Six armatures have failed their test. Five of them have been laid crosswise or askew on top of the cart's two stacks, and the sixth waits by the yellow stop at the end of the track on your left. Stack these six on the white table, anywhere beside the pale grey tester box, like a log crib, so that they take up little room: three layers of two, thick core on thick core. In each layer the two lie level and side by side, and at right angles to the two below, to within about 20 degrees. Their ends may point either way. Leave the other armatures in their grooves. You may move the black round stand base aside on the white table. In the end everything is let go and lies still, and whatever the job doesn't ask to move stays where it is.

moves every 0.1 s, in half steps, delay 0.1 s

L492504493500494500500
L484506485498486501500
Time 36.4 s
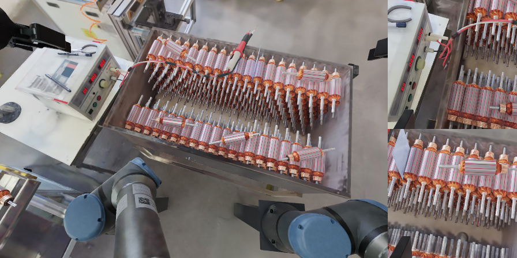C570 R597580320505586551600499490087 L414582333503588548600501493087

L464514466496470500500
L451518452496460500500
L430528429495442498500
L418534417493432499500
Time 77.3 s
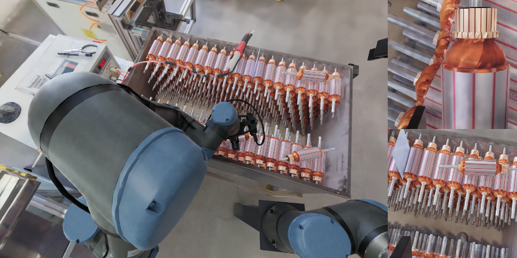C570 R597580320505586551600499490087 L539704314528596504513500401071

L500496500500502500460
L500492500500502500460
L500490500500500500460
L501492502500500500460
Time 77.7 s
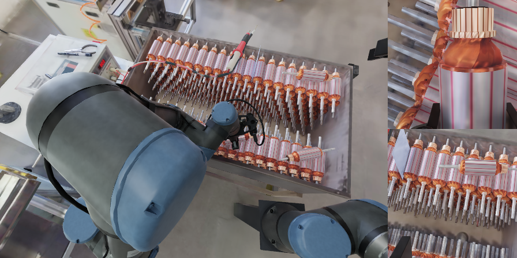C570 R597580320505586551600499490087 L538703314527596503512499401048

L501494502500500500460
L503496501500500500460
L503496501
L503494503
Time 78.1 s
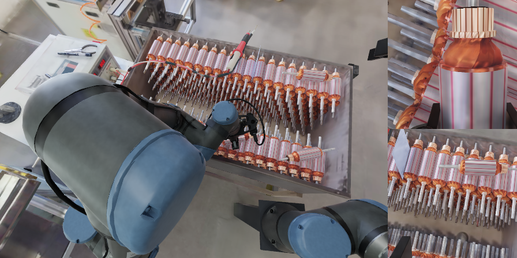C570 R597580320505586551600499490087 L538703314527596503512499401048

L501496502
hold
hold
hold
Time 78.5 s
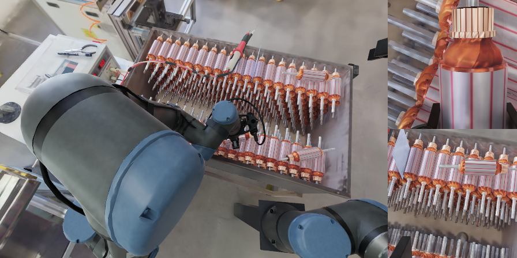C570 R597580320505586551600499490087 L539702314527596503512500401048

L500486500501500502490
L500472500500500504490
L500434500499500512490
L500410500498500514490
L496382500498500519490
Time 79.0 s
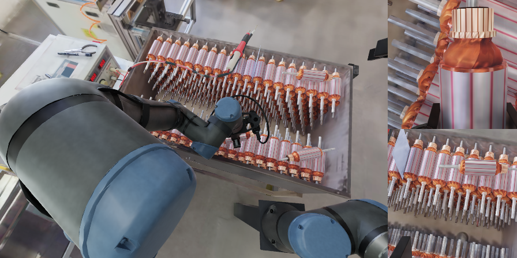C570 R597580320505586551600499490087 L539693314522598502512500401048

L488380499498500519490
L468394497499498516490
L449418495500496513490
L411452488500494509490
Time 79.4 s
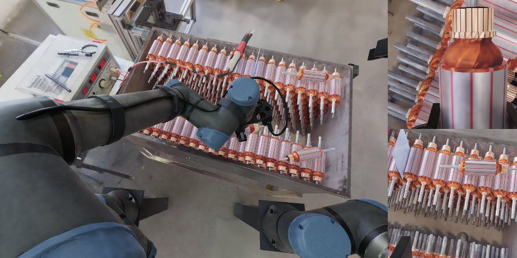C570 R597580320505586551600499490087 L532673313511599502514500401048

L388468486499494507490
L359486481498494505490
L354488484500494504490
L346492481499492503490
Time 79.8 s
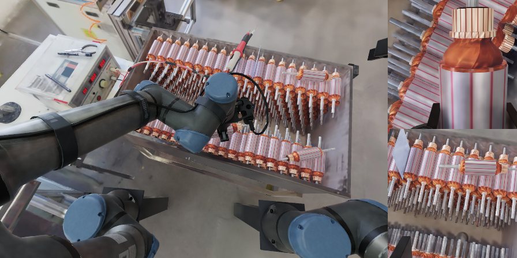C570 R597580320505586551600499490087 L511669311508600501517500401048

L347490482499492503490
L346492481499492503490
L348492480499494503490
L346492481499492503490
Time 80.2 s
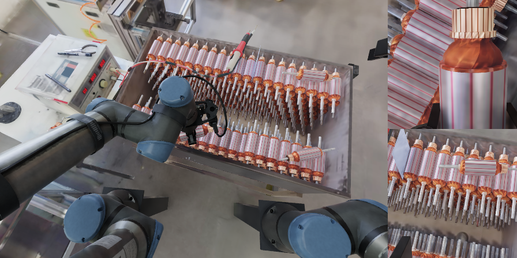C570 R597580320505586551600499490087 L484668307507600502522500402048

L346492481497492503490
L346492481499492503490
L347492478500494504490
L348492480499492503490
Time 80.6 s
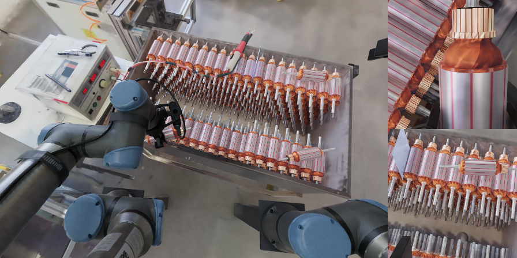C570 R597580320505586551600499490087 L453665304505600502526501404048

L348494480497492503490
L346494481497492503490
L347492478499494503490
L347492478499492503490
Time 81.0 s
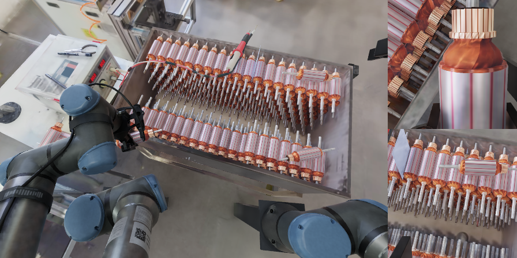C570 R597580320505586551600499490087 L425664300502600501531501405048

L348492480499492503490
L348496482497486503490
L347494484498482501490
L346500490498464501490
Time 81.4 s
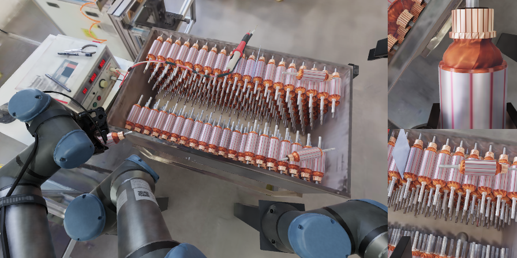C570 R597580320505586551600499490087 L398663297501600501540500408048

L345504494498450501490
L356512502498432501490
L365514507500424500490
L381518513500422500490
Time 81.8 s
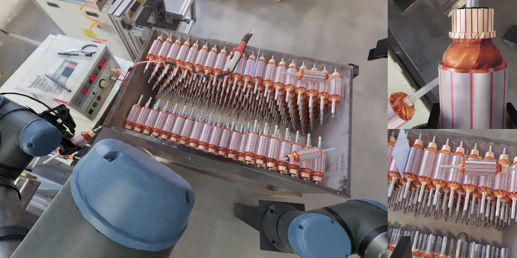C570 R597580320505586551600499490087 L372664298500600501573500432048

L386520515500426500490
L406524517499440498490
L420524517499452498490
L448520515499470498490
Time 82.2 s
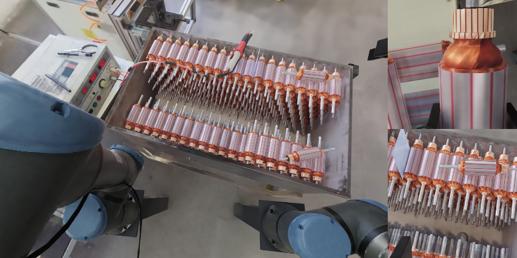C570 R597580320505586551600499490087 L357668300500600500592500460048

L461514511500478500490
L484508503500490500490
L492504502
hold
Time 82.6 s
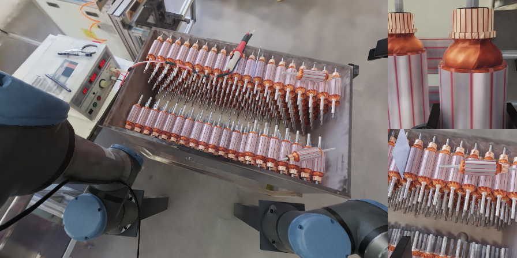C570 R597580320505586551600499490087 L352669302500600501595500469048

hold
L500514500
L500528500
L500548500
L503560501
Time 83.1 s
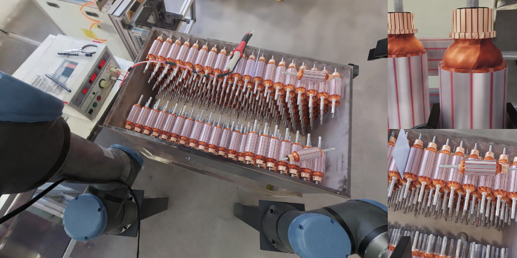C570 R597580320505586551600499490087 L352675302500600501595501469048

L503554501
L504542500
L502528499
L504526498
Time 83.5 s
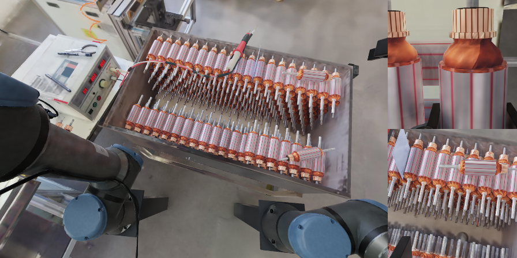C570 R597580320505586551600499490087 L352682302500600501595500469048

L502516499
L504508498
L502502499499500498514
L502502499499500498506
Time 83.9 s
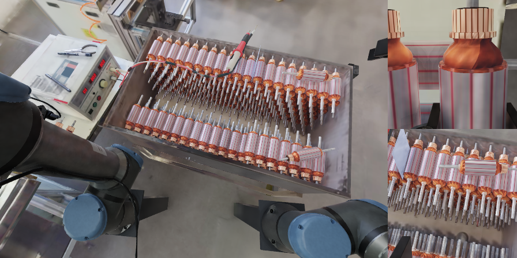C570 R597580320505586551600499490087 L352683302500600500595500469049

L502502499499500498506
hold
L502504499
L502502499
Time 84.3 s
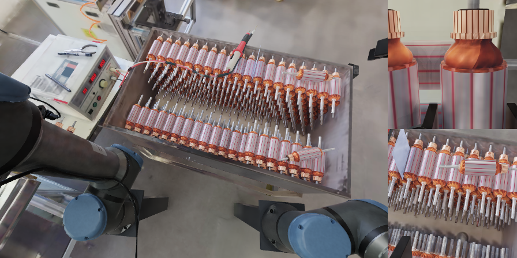C570 R597580320505586551600499490087 L352683302500600500595500469054

hold
hold
hold
hold
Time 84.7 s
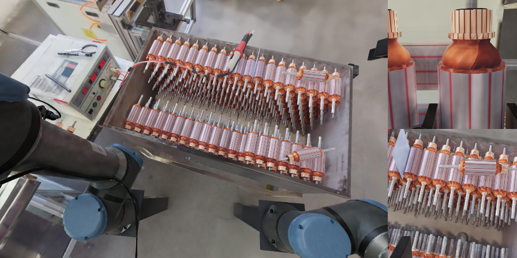C570 R597580320505586551600499490087 L352683302501600500595499469054

L500486500
L500472500
L504446498
L508432498
L531430495
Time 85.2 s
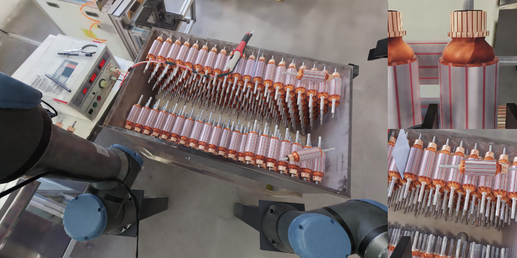C570 R597580320505586551600499490087 L354674302501600500595499469054

L551442492
L584452492501496502500
L602458497500490500500
L625472509500480500518
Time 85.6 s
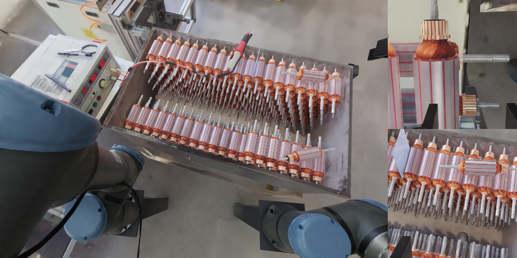C570 R597580320505586551600499490087 L368665301500600500596500473054

L632486519500472500518
L644496522500466500518
L648496520500464500506
L653498513497462499500
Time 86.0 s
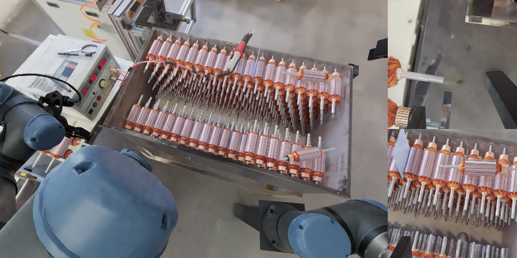C570 R597580320505586551600499490087 L394663305500600501600500493072

L653498507498462501500
L654500500497464499500
L651500494500464500500
L652500492499464498500
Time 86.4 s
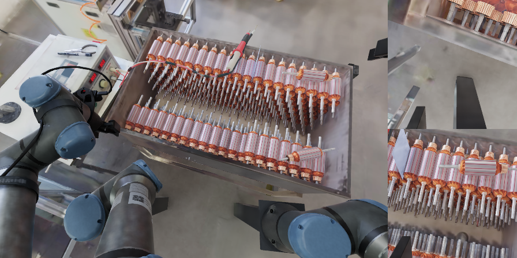C570 R597580320505586551600499490087 L421663305500600500599500516072

L652500492500462500500
L655500493497464499500
L653500493498464501500
L651498494500464500500
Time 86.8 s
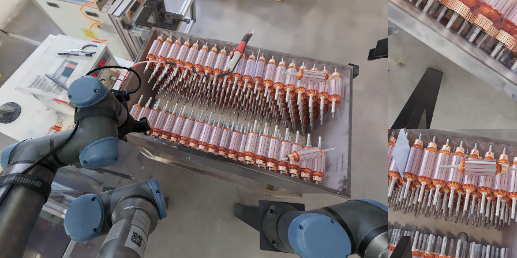C570 R597580320505586551600499490087 L445663304500600499593500536072

L651498494500462500500
L651498494499464498500
L653500493497464499500
L652500492500464500500
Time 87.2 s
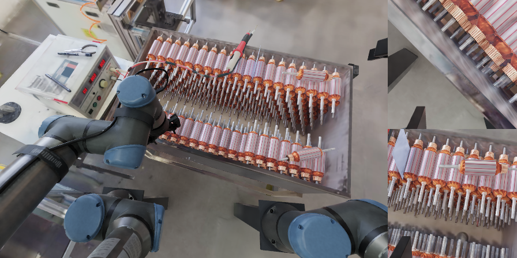C570 R597580320505586551600499490087 L473662302501600499583500556072

L653500493500462500500
L652500492500462500500
L651500494499464498500
L652500492499464498500
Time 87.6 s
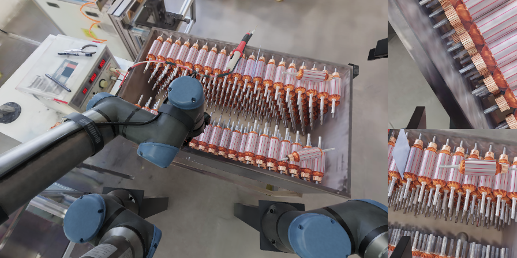C570 R597580320505586551600499490087 L500662301501600499567500574072

L653500493499464498500
L652500492498462501500
L653500493498464501500
L652500492497464499500
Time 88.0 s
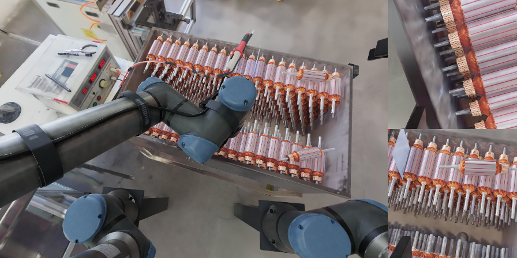C570 R597580320505586551600499490087 L528662300502600499549500587072

L652500492499464498500
L650502491499462498500
L651502492500462500500
L651502492500464500500
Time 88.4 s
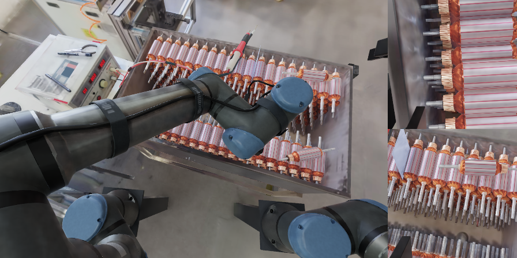C570 R597580320505586551600499490087 L555661299503600499527500596072

L652502492500464500500
L651502492500464500500
L651502492498462501500
L646502492500464500500
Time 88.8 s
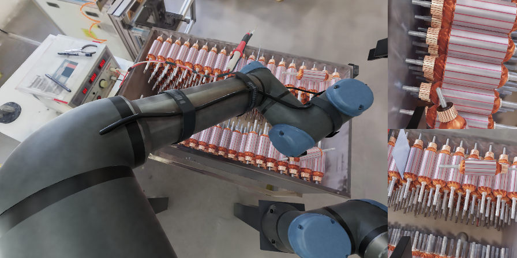C570 R597580320505586551600499490087 L583661298504600500505500600072

L640504493500466500500
L618508494500472500500
L599512494498476501500
L563530493500484500500
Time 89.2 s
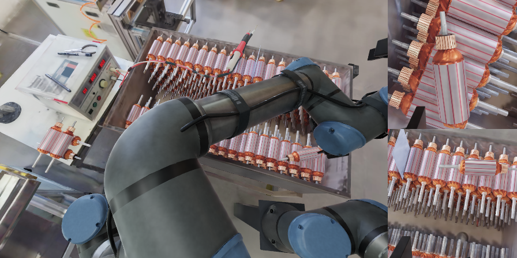C570 R597580320505586551600499490087 L607662297504600501484500599072

L541546494500488500500
L514550498
L504544498
L499524498
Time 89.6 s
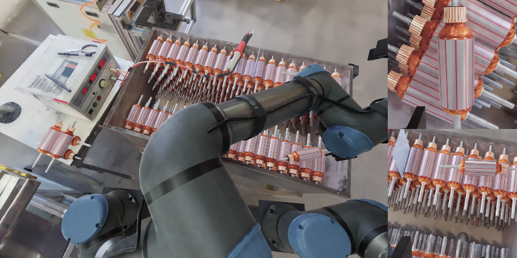C570 R597580320505586551600499490087 L610668297504600501481500598072

L497516499
L499506498
L499504498
L499504498
L499504498
L500504500
hold
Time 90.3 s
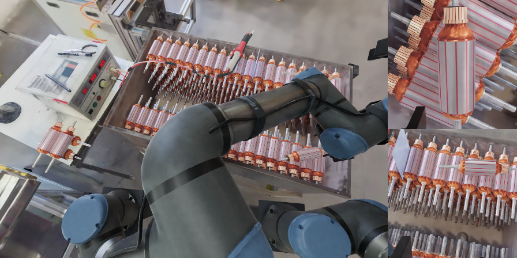C570 R597580320505586551600499490087 L610670296504600501481500598072

hold
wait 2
L499512498
L499524494
L497556488498500505500
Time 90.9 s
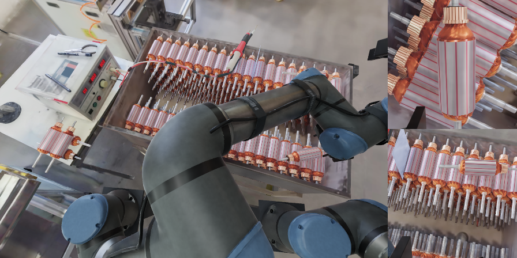C570 R597580320505586551600499490087 L610671296504600501481500598072

L497576484497500508500
L496590486499498507500
L498584490500498504500
L497576493
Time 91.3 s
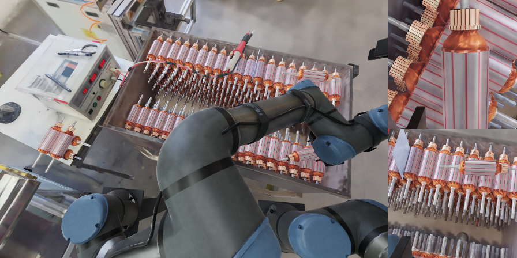C570 R597580320505586551600499490087 L609685294500600500480500598072

L498566496
L499548498
L497538499
L497520499
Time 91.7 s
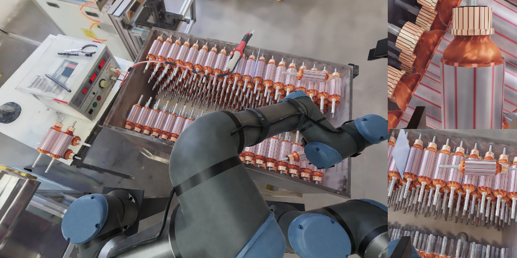C570 R597580320505586551600499490087 L609695293500600500480500598072

L497510499
L498500501500500500460
L498498501500500500460
L500494500500500500460
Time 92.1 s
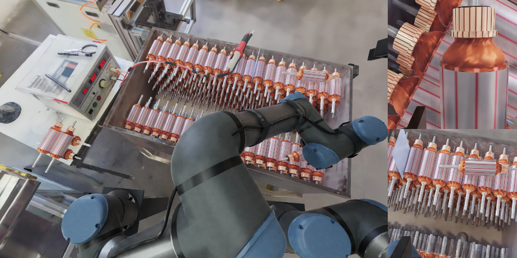C570 R597580320505586551600499490087 L609696293499600500480500598056

L500490500500500500460
L500490500500500500460
L501490502500500500460
L503492503501500497460
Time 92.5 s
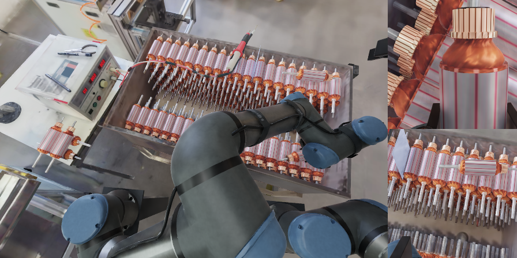C570 R597580320505586551600499490087 L609696293499600499480500598048

L503492503
L505492502
L503490501
L503492501
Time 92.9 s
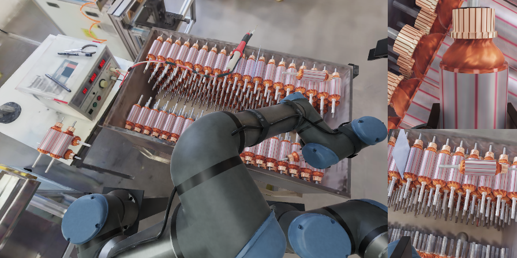C570 R597580320505586551600499490087 L609696293499600500480500598048

L503492501
L503496501
hold
hold
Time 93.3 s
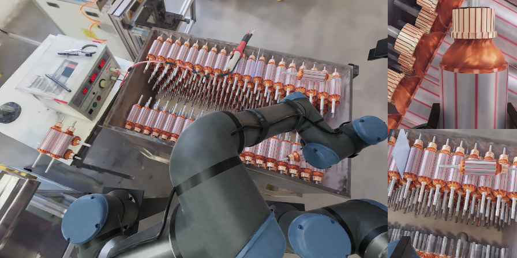C570 R597580320505586551600499490087 L609695293500600500480500598048

hold
L496486500
L491474500
L478440499
L469418499
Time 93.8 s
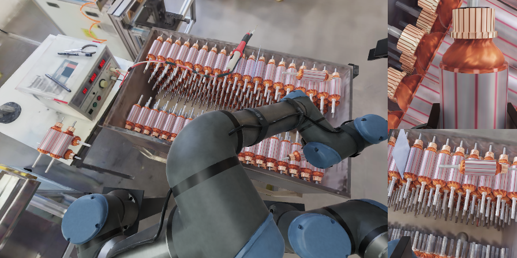C570 R597580320505586551600499490087 L607688293500600500480500598048

L446398498
L434400500
L405424500499502503490
L392446504
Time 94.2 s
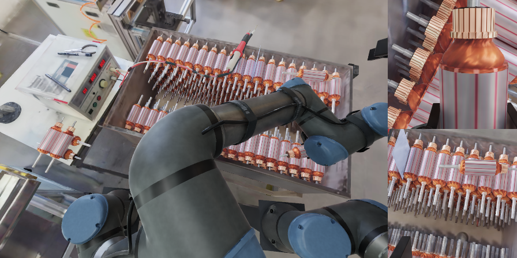C570 R597580320505586551600499490087 L594672293500600500480500598048

L366472505501504502490
L358480508
L348488508500504500490
L349488508500504500490
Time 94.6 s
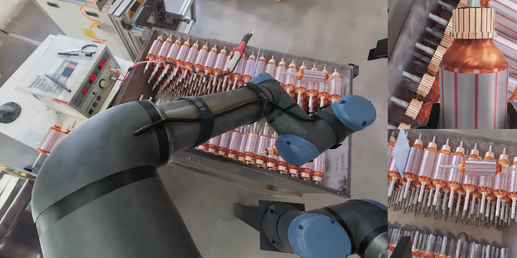C570 R597580320505586551600499490087 L572668294500600500482500598048

L347488507
L349488506500504500490
L348488508
L349488508500504500490
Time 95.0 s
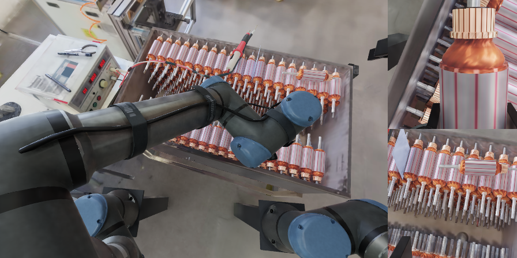C570 R597580320505586551600499490087 L542665296500600500485500599048

L349488506500504500490
L348488508
L348488508500504500490
L349490508
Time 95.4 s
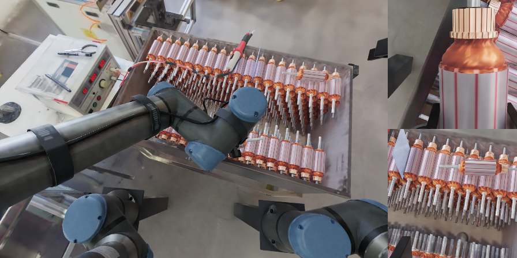C570 R597580320505586551600499490087 L515663297500600500487500599048

L348490504500504500490
L348490504498504501490
L346490505
L349490506498504501490
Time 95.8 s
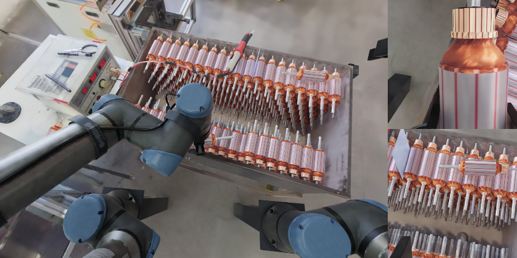C570 R597580320505586551600499490087 L487660299500600500489500599048

L349490506
L349490506500504500490
L349490506500504500490
L349490506
